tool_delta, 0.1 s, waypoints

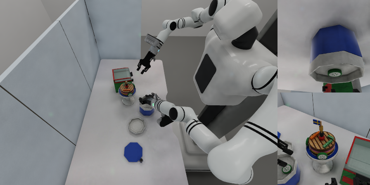R 13 558 652, -55 71 -45, -64 0 77, 37. L 33 614 464, -39 60 70, -88 -1 -48, 37. Camera 730, 0 77 64, 100 0 0

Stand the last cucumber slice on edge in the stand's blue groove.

R499499500501500500499 L506487501500505499499
